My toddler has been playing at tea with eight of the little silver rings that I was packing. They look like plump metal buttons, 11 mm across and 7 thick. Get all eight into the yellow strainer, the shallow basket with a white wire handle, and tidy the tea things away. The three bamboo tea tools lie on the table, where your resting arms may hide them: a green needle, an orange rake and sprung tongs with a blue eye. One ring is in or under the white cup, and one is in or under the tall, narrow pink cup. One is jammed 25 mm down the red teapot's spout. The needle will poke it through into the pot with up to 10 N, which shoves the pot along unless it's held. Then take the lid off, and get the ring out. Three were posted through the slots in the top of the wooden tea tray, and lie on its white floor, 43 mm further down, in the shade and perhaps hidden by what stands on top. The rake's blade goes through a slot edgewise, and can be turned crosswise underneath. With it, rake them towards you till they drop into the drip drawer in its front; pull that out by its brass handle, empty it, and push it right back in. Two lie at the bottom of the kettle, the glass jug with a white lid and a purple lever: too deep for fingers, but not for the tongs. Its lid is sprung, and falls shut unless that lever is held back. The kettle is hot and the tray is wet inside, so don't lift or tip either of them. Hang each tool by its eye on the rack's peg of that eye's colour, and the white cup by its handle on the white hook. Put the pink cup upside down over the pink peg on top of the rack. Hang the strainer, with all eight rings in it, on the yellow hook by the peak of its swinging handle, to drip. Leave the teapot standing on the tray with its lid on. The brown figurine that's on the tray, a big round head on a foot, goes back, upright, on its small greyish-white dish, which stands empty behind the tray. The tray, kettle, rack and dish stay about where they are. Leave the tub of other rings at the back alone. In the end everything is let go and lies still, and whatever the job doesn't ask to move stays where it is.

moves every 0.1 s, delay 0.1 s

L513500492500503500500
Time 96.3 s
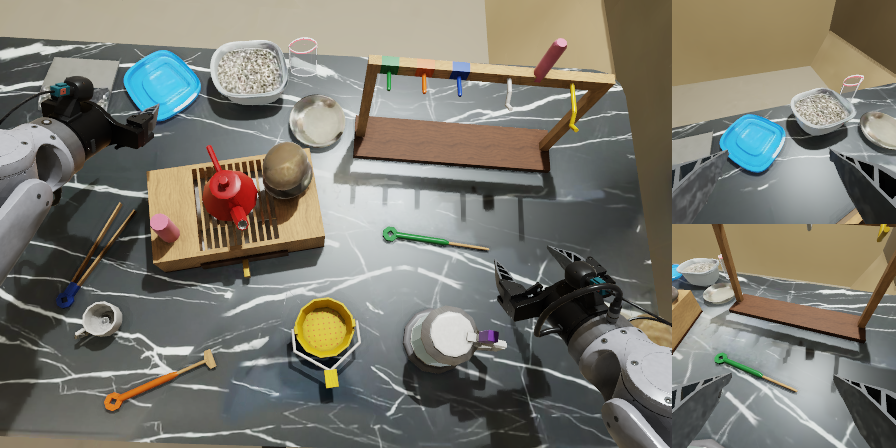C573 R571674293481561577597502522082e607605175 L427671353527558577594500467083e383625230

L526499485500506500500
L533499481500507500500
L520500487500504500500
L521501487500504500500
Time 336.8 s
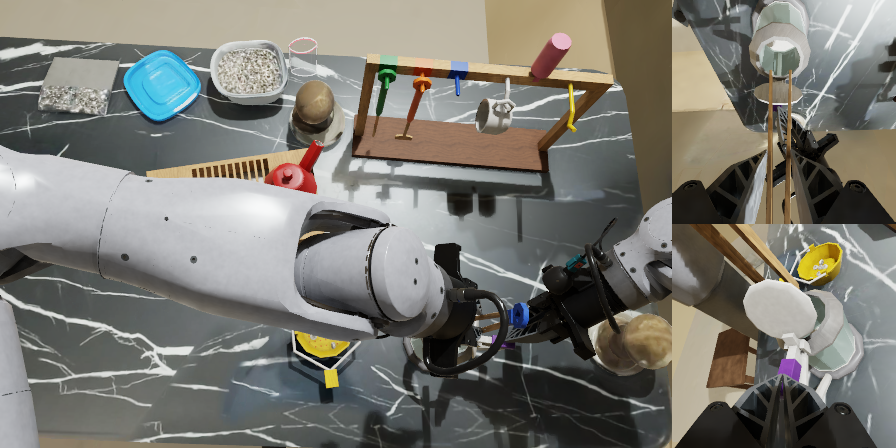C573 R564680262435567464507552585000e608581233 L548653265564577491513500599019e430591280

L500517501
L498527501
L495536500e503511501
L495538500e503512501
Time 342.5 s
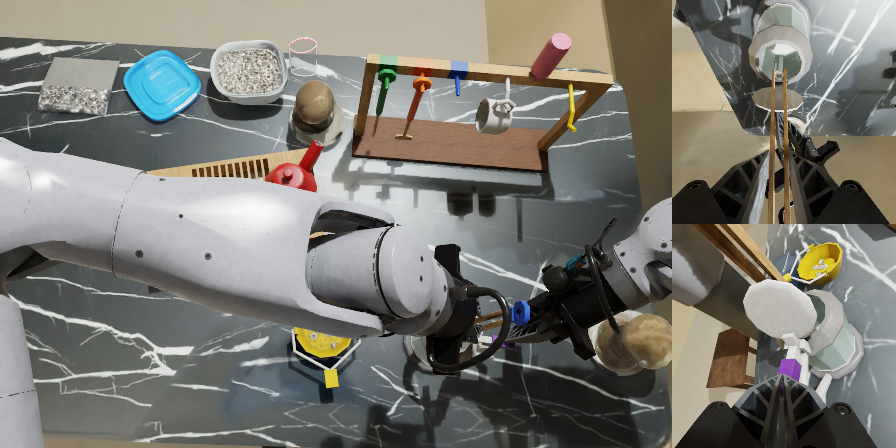C573 R564680262435567464507552585000e608581233 L549654266563577491511502599015e431590280

L492497499500501499500
L490499498e489491496
L479506499500503498500e479493493
L469512499501504498500
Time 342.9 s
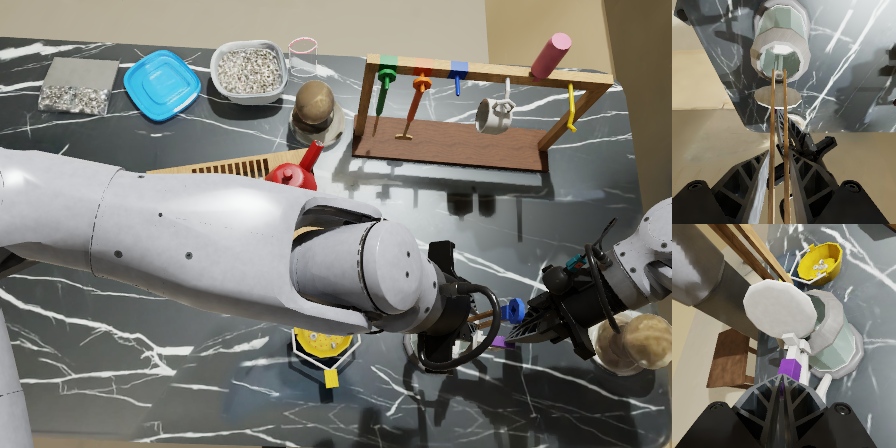C573 R564680262435567464507552585000e608581233 L546653266564576490512503599015e428588279

L464515499500503499500
L478509497
L479509499500502499500
L472511498501504498500
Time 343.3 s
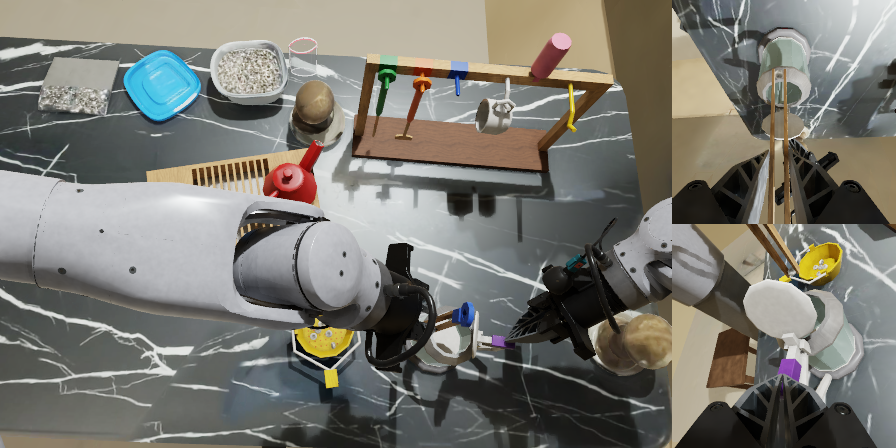C573 R564680262435567464507552585000e608581233 L534658266565575487518501598015e416588275

L465514498500503498500
L478508499
L478508499500502499500
L472510498501504498500
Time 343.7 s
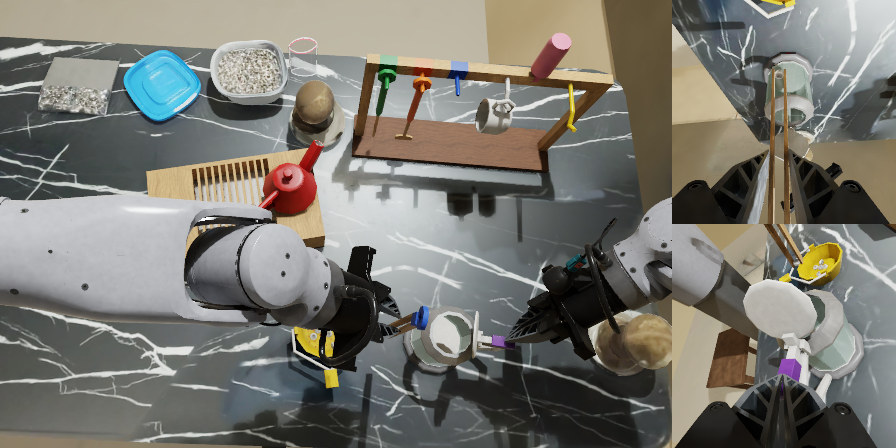C573 R564680262435567464507552585000e608581233 L524662266566573485522500597015e406589270

L466514499500503498500
L479509499
L478509499499501499500
L472511497500503498500
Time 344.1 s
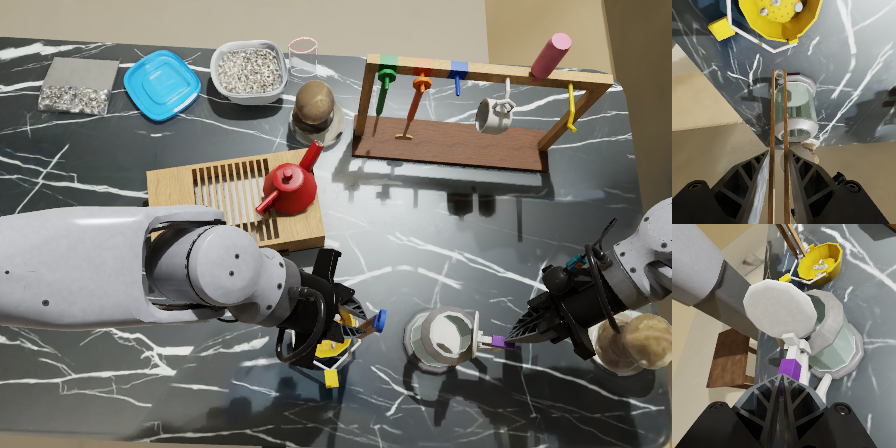C573 R564680262435567464507552585000e608581233 L513667266567572482527499596015e398590264

L466514499500503498500
L480508500
L486512502
L488517500501501499500
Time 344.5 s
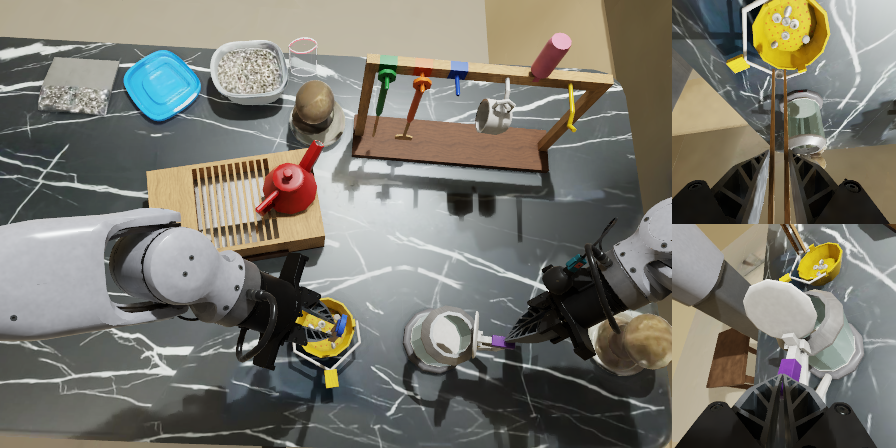C573 R564680262435567464507552585000e608581233 L503672266568570479530498595015e392591257

L487519499
L493516500
L498513500
L500511500
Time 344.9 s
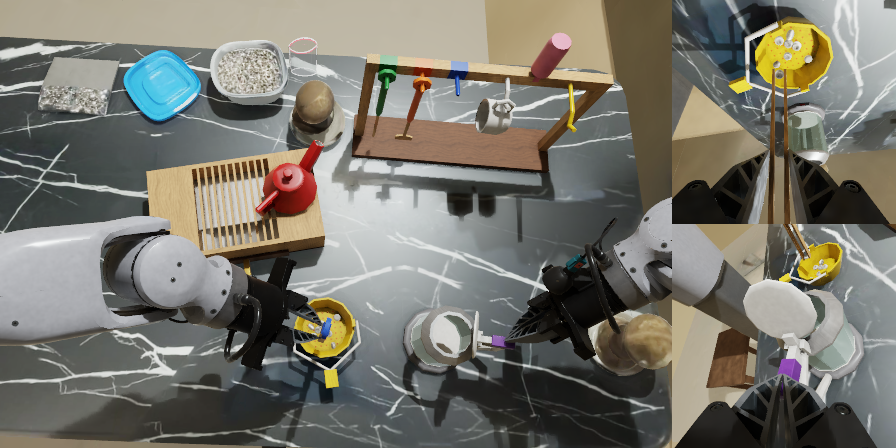C573 R564680262435567464507552585000e608581233 L499678266568570479531498595015e391593256

L501509499
L501508500
L501508500
L500508500
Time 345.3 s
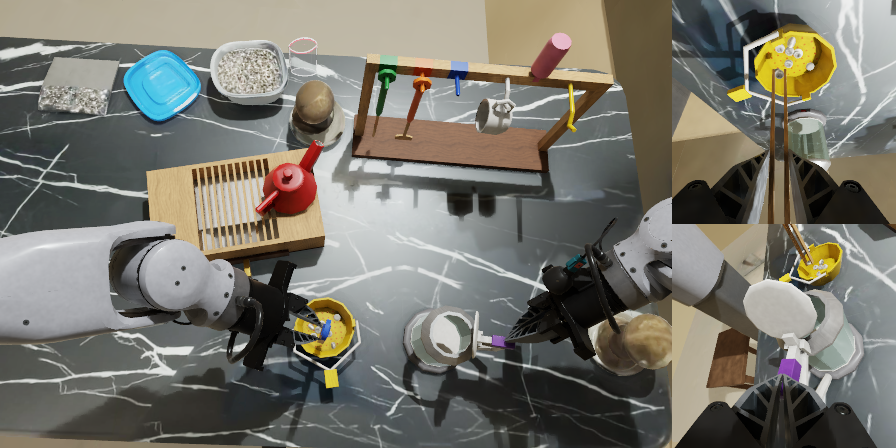C573 R564680262435567464507552585000e608581233 L499682266568570479531498595015e392595257

L500507500
L501505500
L501502500
hold
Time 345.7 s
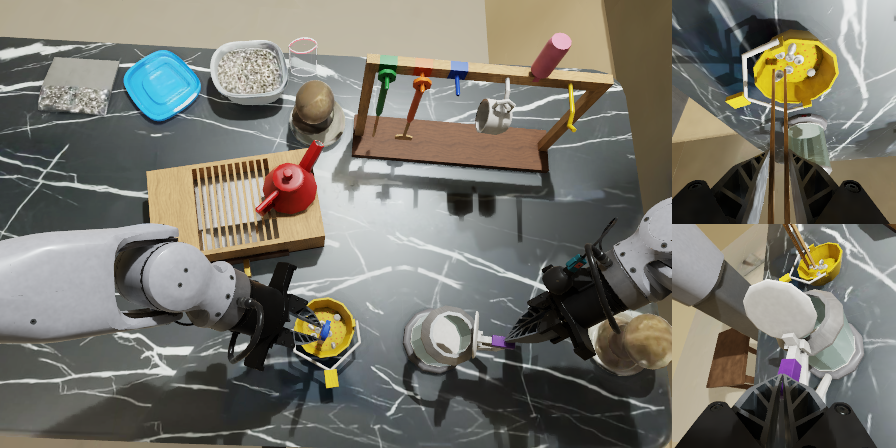C573 R564680262435567464507552585000e608581233 L499684266568570479531498595015e392596258

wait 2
L501503500500501499500
L501506500
L500506500
L501506500
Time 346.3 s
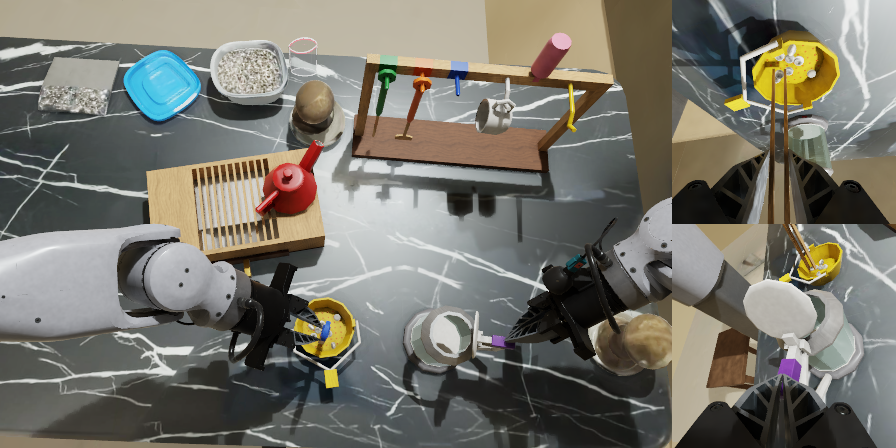C573 R564680262435567464507552585000e608581233 L499686266569569479532498595015e393597259

L501507501
L500507500500501500500
L500503500500501500504
L499503500
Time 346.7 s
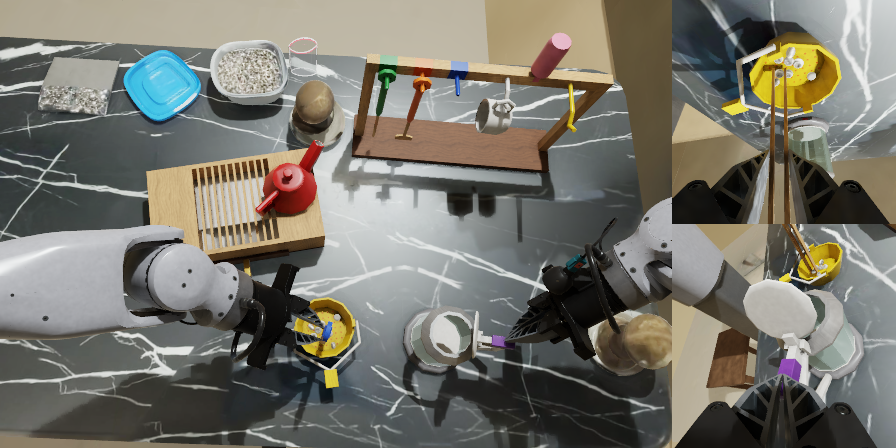C573 R564680262435567464507552585000e608581233 L500687266569569478532497595015e394598260

L499502499
hold
hold
hold
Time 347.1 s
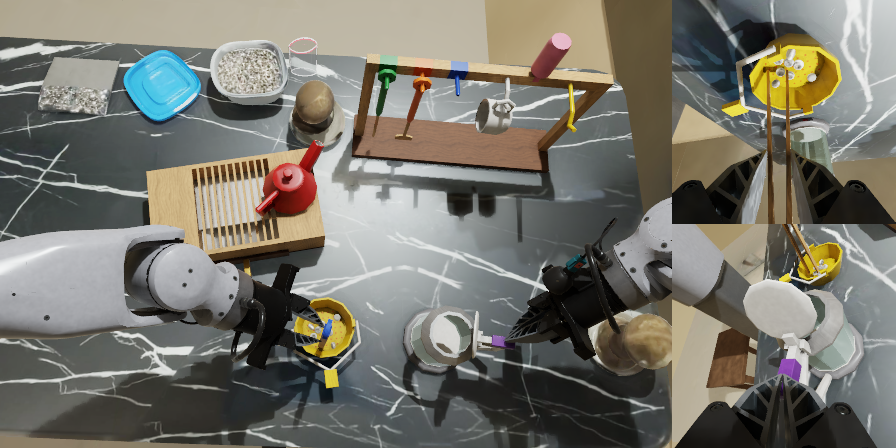C573 R564680262435567464507552585000e608581233 L500688266569569478533498595019e394598260

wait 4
R498498500499500495500 L500485500
R496495500498500490500 L500470500
R494492501499499488500 L502460502
R496494502500499492500 L502474503
R494493502499499490500 L505479508501497500489
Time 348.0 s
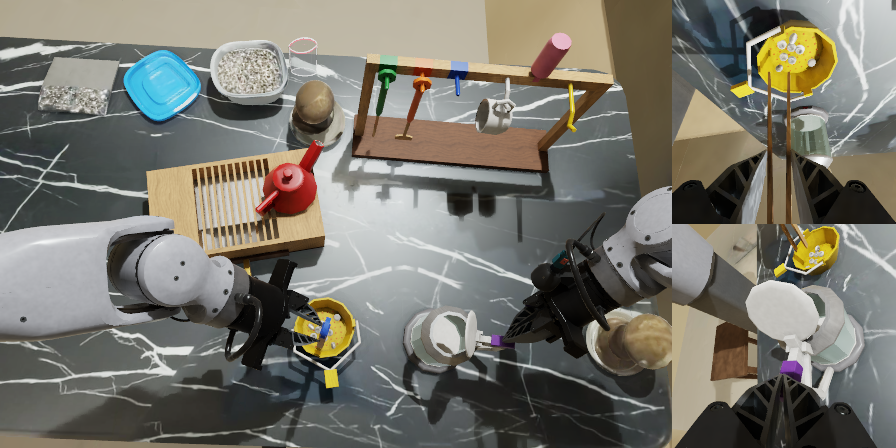C573 R562679262443573462514554583000e606575234 L499679265568570478532499595019e392594257

R492493502497500483500 L508476511499494501489
R488491502498499482500 L516477520499489501494
R487493502498498483500 L520483527498486501500
R491495502499499489500 L515490517499492501500
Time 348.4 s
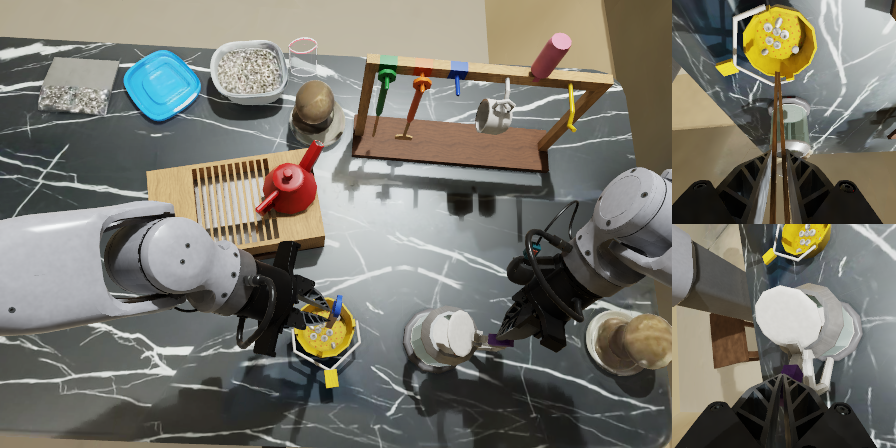C573 R559677263460582459527553581000e601568238 L503671272569571485520502598011e392591258

R492497501499499488500 L515492520499490501500
R490499501497499485500 L519491526498486502500
R490499501498498489500 L516492520499490501500
R489502501499498492500 L516492521499489502500
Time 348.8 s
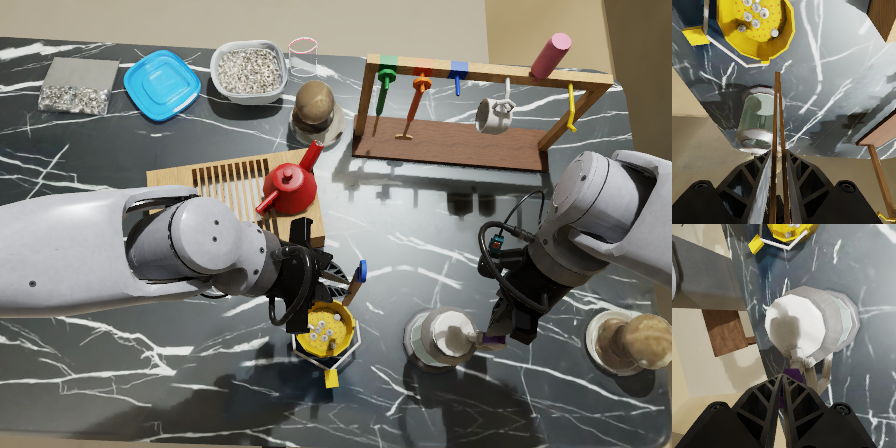C573 R555675264476587456536550579000e594563244 L510668280568573494503505600011e397591262

R485504502499499493500 L517493527499484504500
R487502501499499496500 L519490529501483505500
R492499499 L517491526501484505500
R496491500 L517492526502484505500
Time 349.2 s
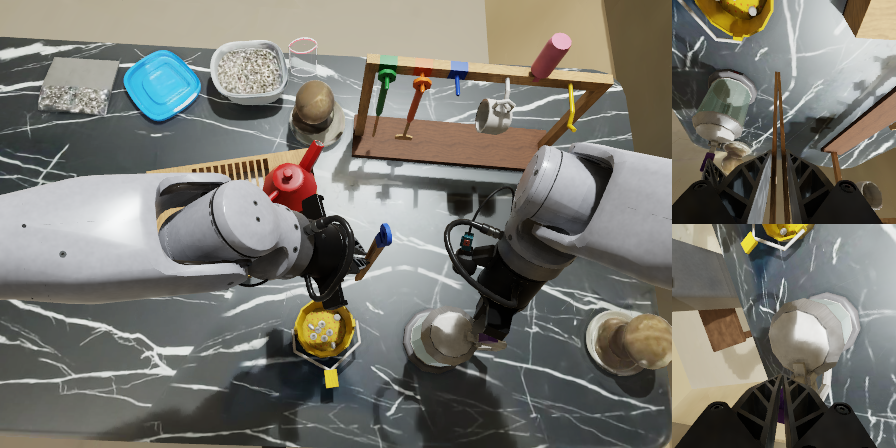C573 R551676265483588455539548579000e590562249 L516666291562578509479505598011e403591268

R497485500 L516493526502483505500
R500474503501500501500 L515493522503485504500
R502466504502500502500 L514494520503487504500
R502470505 L511496515502490502500
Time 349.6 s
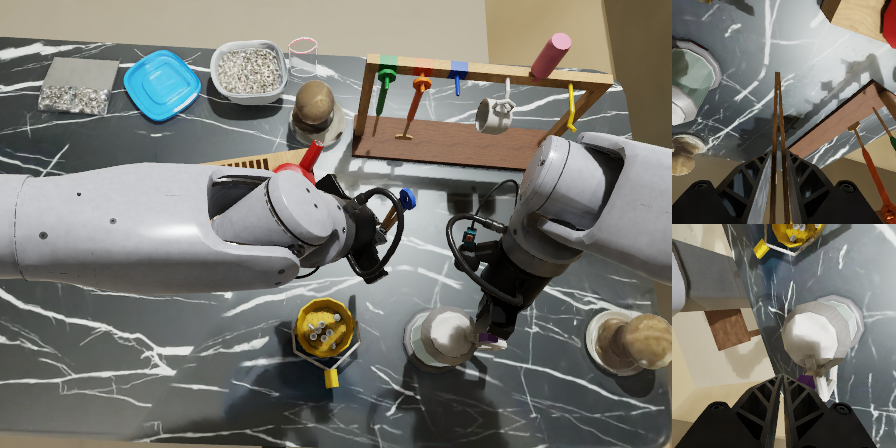C573 R550669264482587455538549578000e590559246 L521664301552582526455500590011e413591274

R508475512506500504500 L512496516503489501500
R514475518509500508500 L511497519503487502500
R512478518509500508500 L512496515503490502500
R513480520510501508500 L511496516503489501500
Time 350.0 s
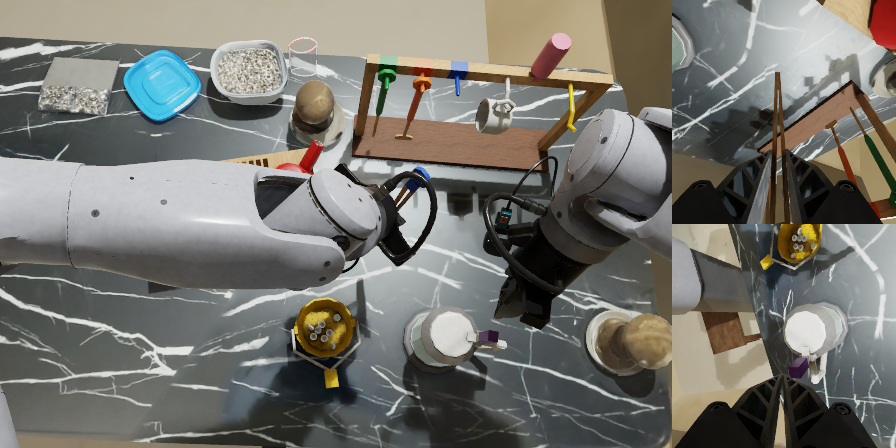C573 R554658269477589462535544583000e593555236 L525664308543582537441494580011e422591278

R516479523511501510500 L512497519504487501500
R514482521510501509500 L511498516503489501500
R515488524510501510500 L513498516503488500500
R518491528510502512500 L514498521504485500500
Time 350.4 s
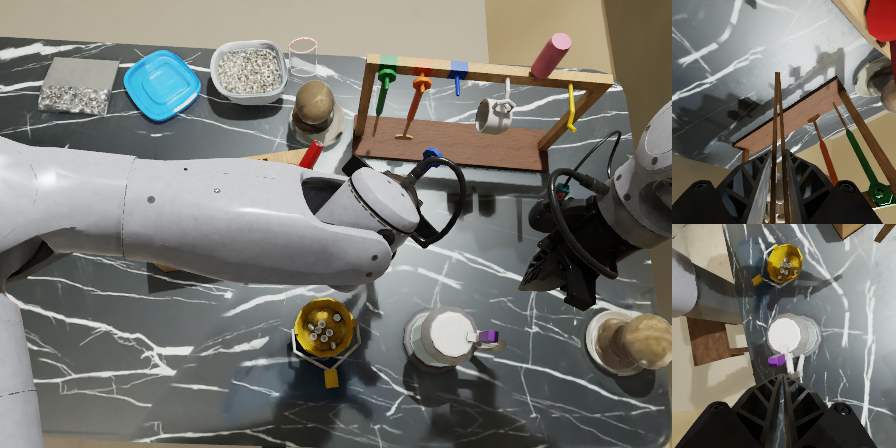C573 R560651277466590475529536589000e599556228 L529663315534581548428489568011e432592280

R515494522507503509500 L513498514503490499500
R513497522508503510500 L515499516503489498500e524511503
R515497528511504513500 L516500524504483497500
R516499531512507514500 L522501524503482495500
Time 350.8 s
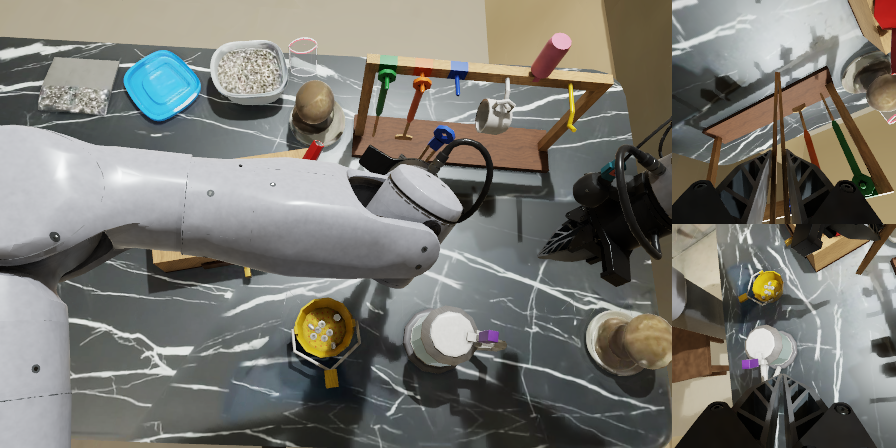C573 R565649285454588486527529592000e603561224 L533663322526578557418487555011e441595282

R513499530512508514500 L523501524503483494500
R510500527512509513500 L523501526504482494500
R508500525512510513500 L522501526504482494500
R506500521512509513500 L522501523503483494500
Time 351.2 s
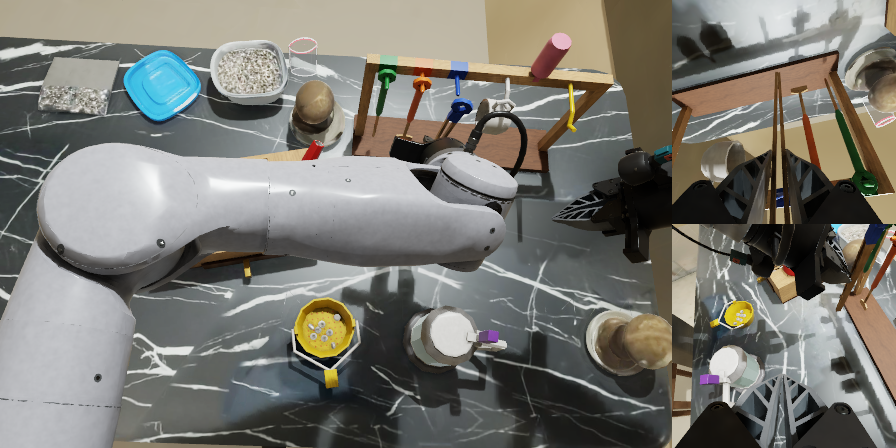C573 R572649298437577510534516593000e609572220 L543663334514573567404492528011e458601280

R505500517510508511500 L518501521503485495500
R503500513507506508500 L514501515502489496500
R503499514508507508500 L507500507501495498500
R503499514509507508500 L503499502
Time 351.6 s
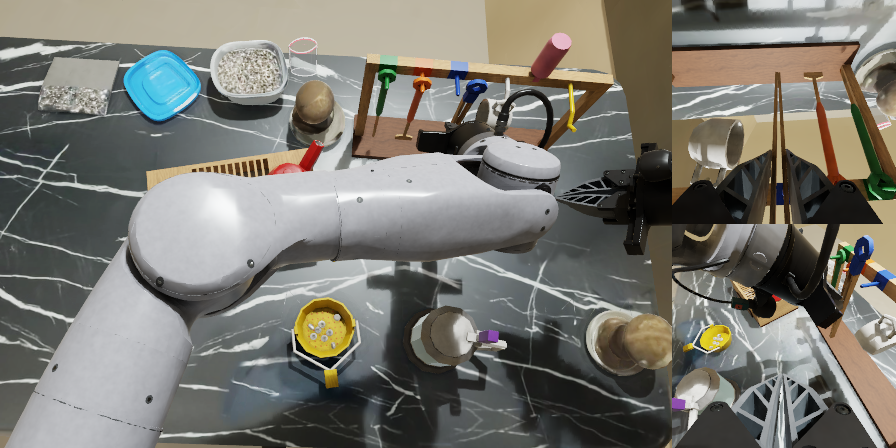C573 R574649305429565527542508591000e612581216 L549664341505570571401497510011e472604276

R503500512508506508500
R502499507504503505500
R502500505503503504500 Le501495500
R502499507504503504500 Le501494500
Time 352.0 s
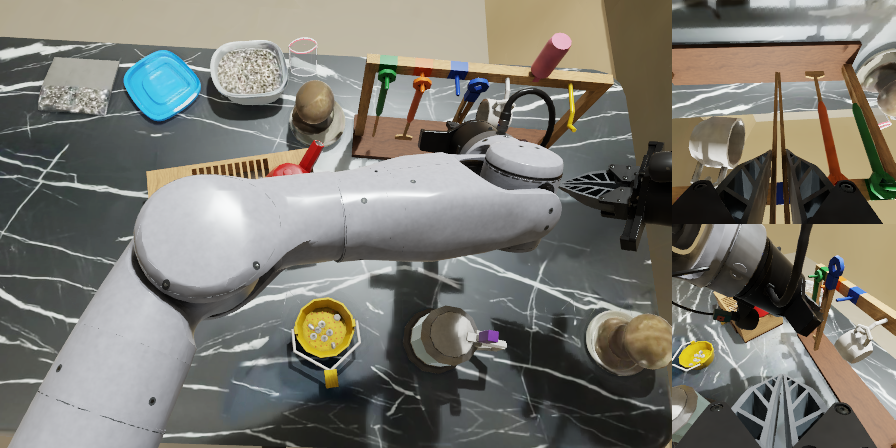C573 R575649309426556537547504588000e614586213 L550664341505570571401497510011e473604276

R502500507504503504500 L500497501
R502500506503503503500
R501500505503503503500
R501499505503503503500
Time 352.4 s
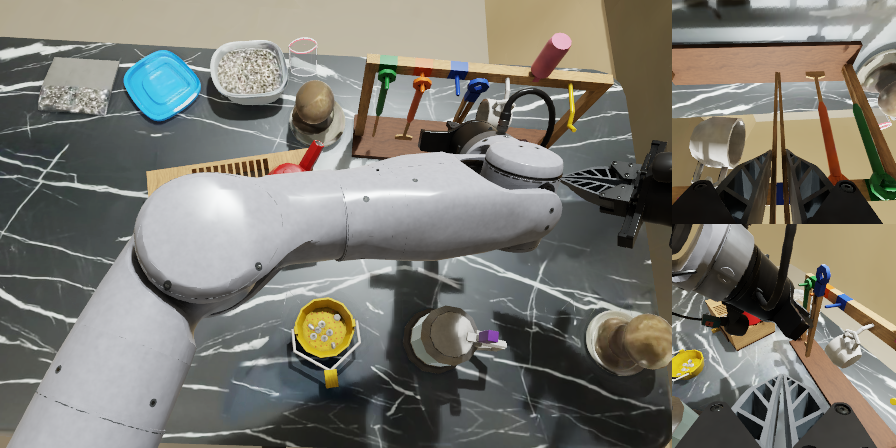C573 R576649312426551543551502586000e614588213 L550664342505570572401497510011e473603276

R501499505503502503500
R500499504502501503500
hold
hold
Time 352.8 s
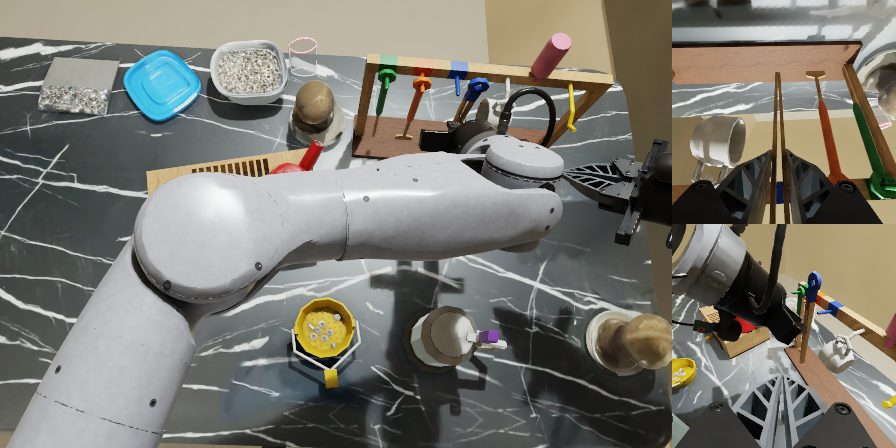C573 R576649313425547546553501585000e614589213 L550664342505570572401497510011e473603276

hold
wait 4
L499511503
L498522507500500499500
L496526507
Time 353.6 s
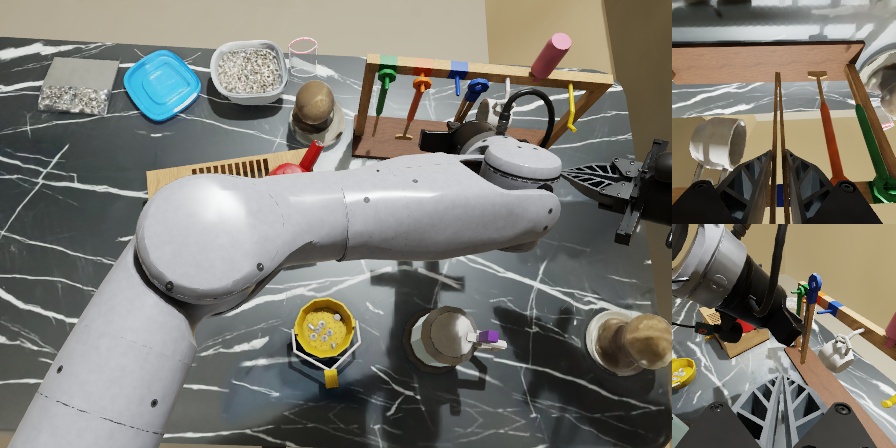C573 R576649313425547547553501585000e614589213 L550666342506569572401498510011e473604276

L496522506
L498518504500500499500
L499511503
L498509503
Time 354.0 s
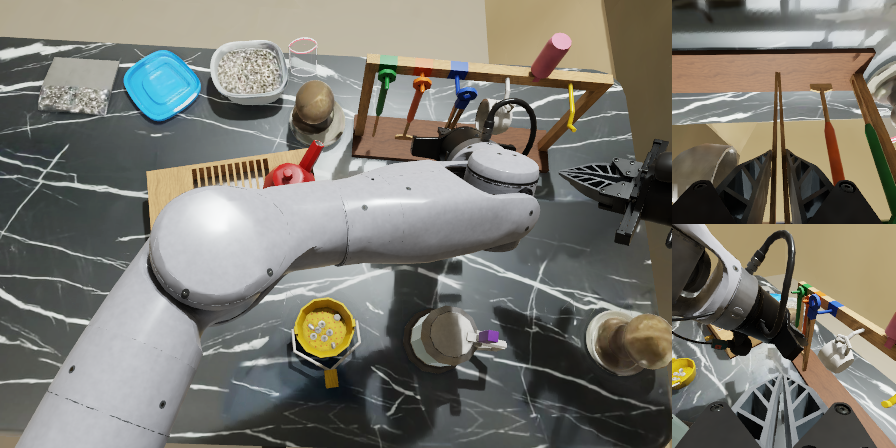C573 R576649313425547547553501585000e614589213 L549674344507569572401499510011e474608275

L498509504
L499510502
L499509502
L499508502
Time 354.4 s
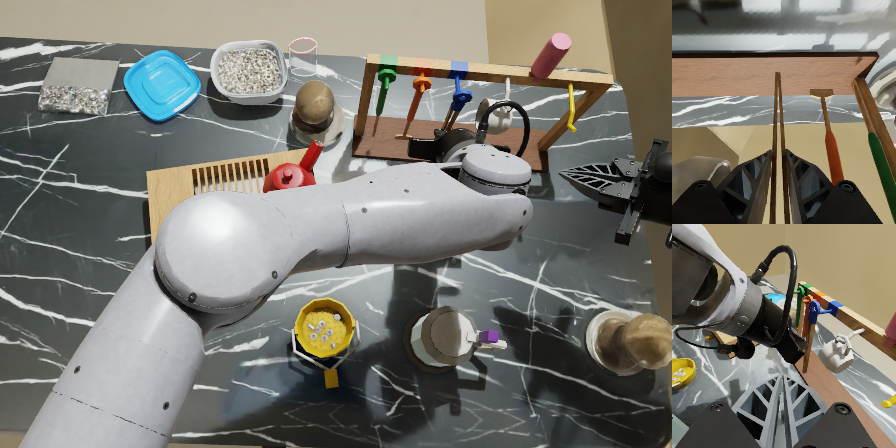C573 R576649313425547547553501585000e614589213 L549677345507569572401500510011e474610274

L499508502
L499508502e499510498
L499505501e498508499
L499504499
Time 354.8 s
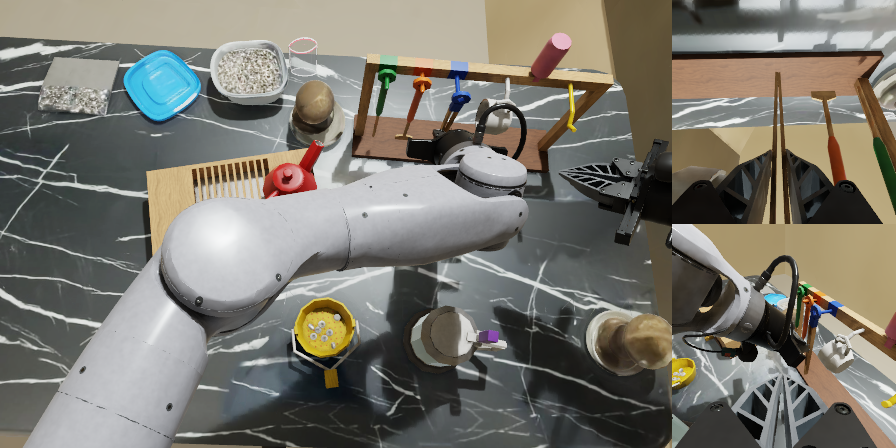C573 R576649313425547547553501585000e614589213 L549679346507569572401499511011e475612274

L498501501
L498501501
L498501501
L498501501
L498501501
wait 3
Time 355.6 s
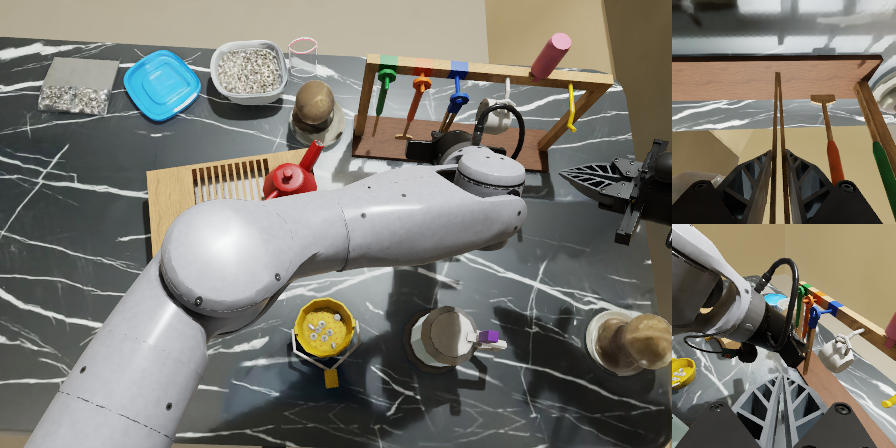C573 R576649313425547547553501585000e614589213 L549680346507569572401500510011e475613274

hold
L500500501500500499500
L500501503
L500501504
L501500504
L502499503
L502500503
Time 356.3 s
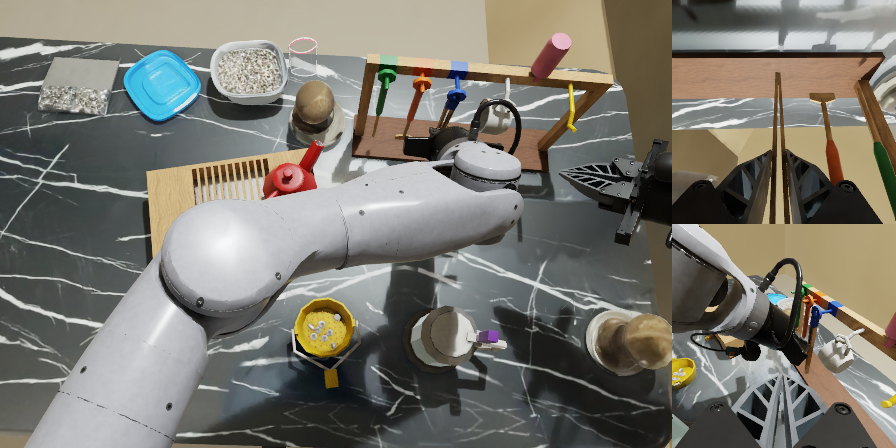C573 R576649313425547547553501585000e614589213 L548680348507569572400500510011e475613273

L502500503
L502500503
L502500505
L502501506
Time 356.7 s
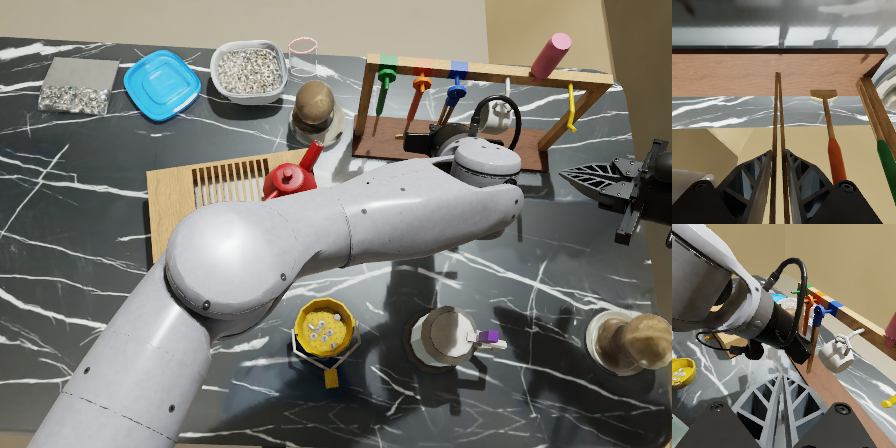C573 R576649313425547547553501585000e614589213 L548680349507569572400500510011e476613273

L502500504
L502500504
L502501505
L501501503e503506497
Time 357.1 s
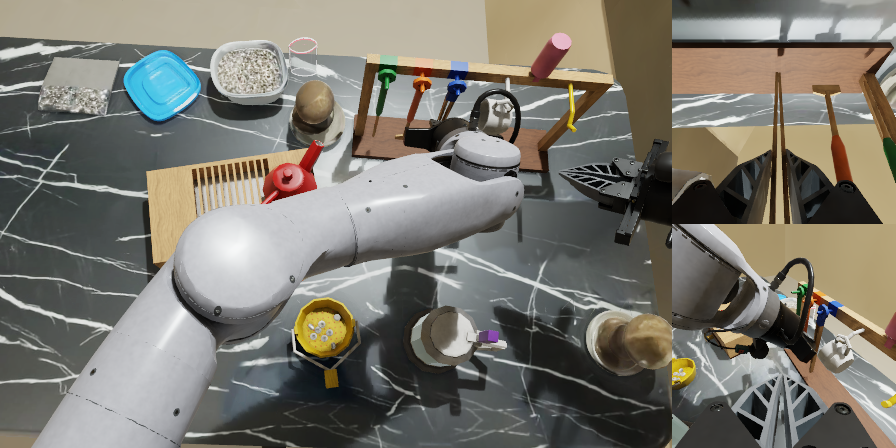C573 R576649313425547547553501585000e614589213 L549680352507570572400500510011e477614272

L502500501
hold
hold
L502499499
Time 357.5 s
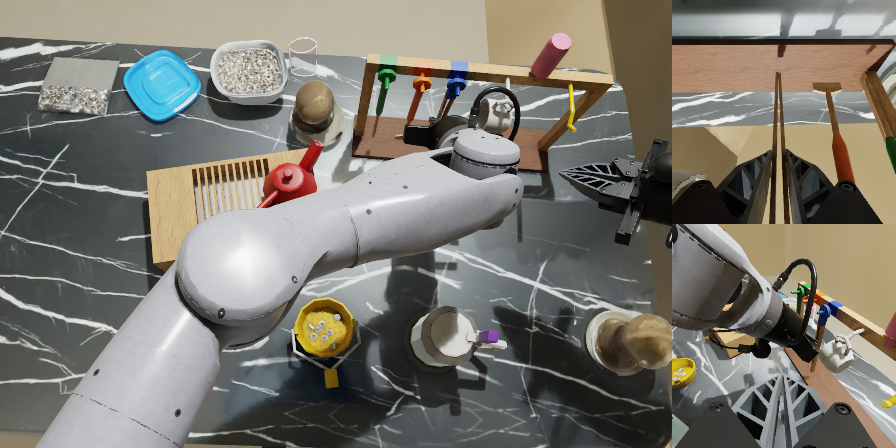C573 R576649313425547547553501585000e614589213 L549681353507569572400500510011e478615271

L502499499
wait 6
L500500500500500500515
L500500500500500500515
L500500500500500500509
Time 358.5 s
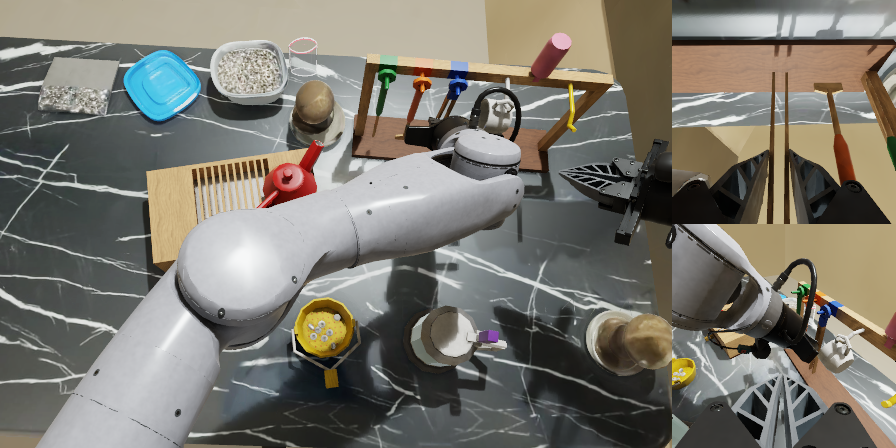C573 R576649313425547547553501585000e614589213 L549681353507569572400500510020e478615271

hold
hold
hold
hold
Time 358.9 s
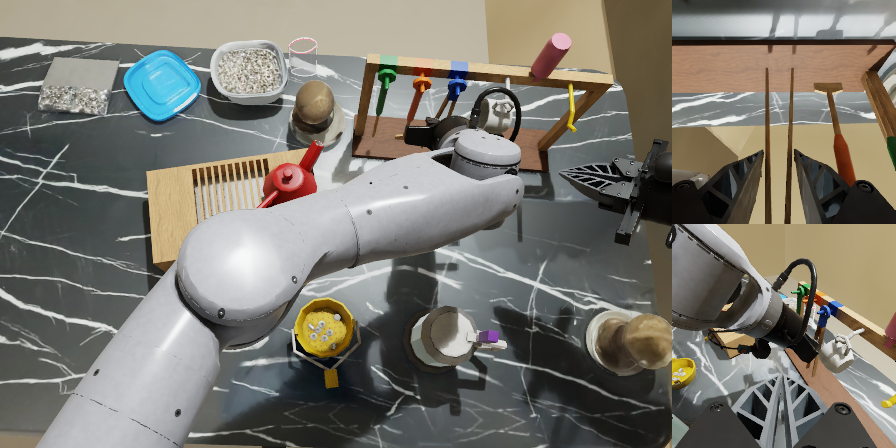C573 R576649313425547547553501585000e614588214 L549681353507569572400500510025e477615272

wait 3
R494504494501495498540 L499500485
R487508489503490496540 L498500470
R484511487502488496536 L498501465
R481513483502485495516 L492499473
R478516481503482493505 L486498479
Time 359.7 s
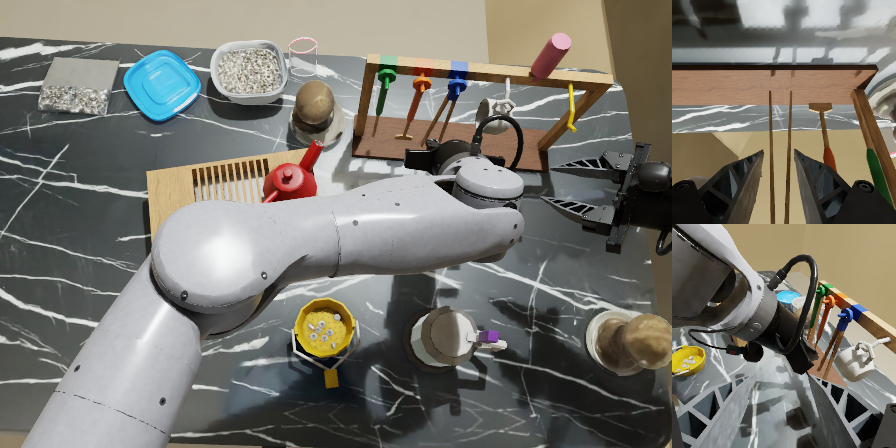C573 R571651310421548538541495591044e613586217 L548680342507569572400500510025e471615274

R478515481503483494500 L474495488
R479514482502484495500 L467493492
R485511486501488496500 L471494498
R486510487501489496500 L471493498
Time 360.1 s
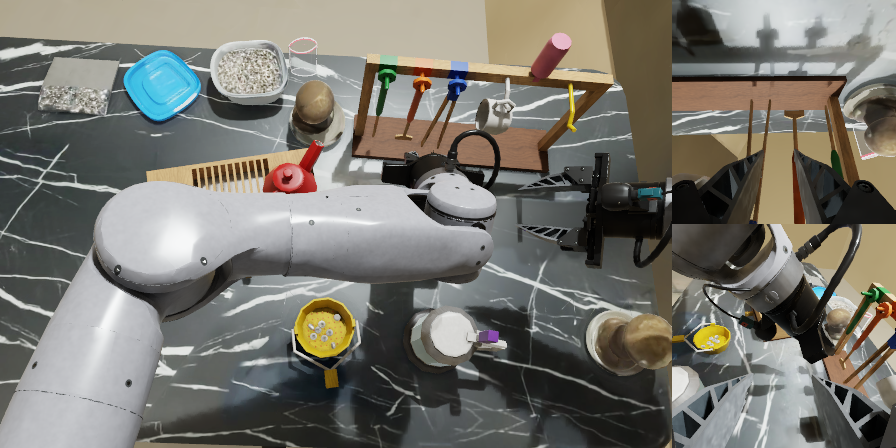C573 R563657303419554522519488597047e611582223 L538678336508569572401500510025e459614278

R485510487502488496500 L467492497
R484510487502488496500 L463491498
R484511486502488496500 L463491497e466482503
R484510486502488496500 L462491497e466479502
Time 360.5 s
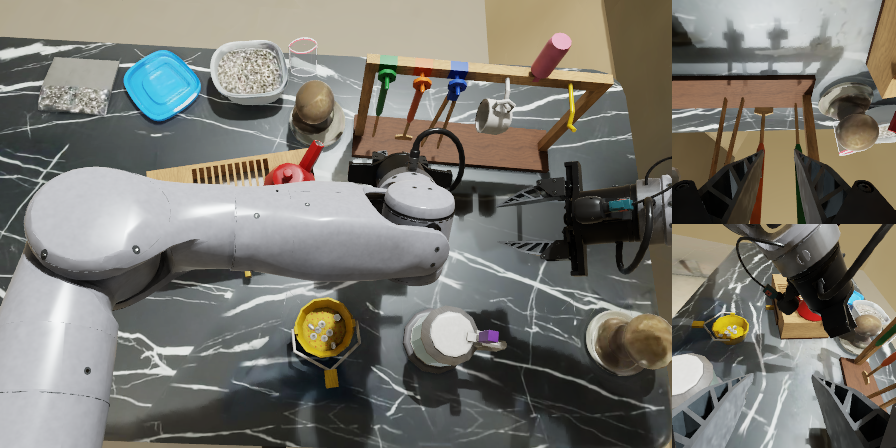C573 R558660299419557512504485599047e610580227 L527675335508570571401500510025e448611280

R484510486502488496500 L463490499
R484510486503487496500 L463491498
R484510486503487495500 L463492496
R484510487502488496500 L463492497
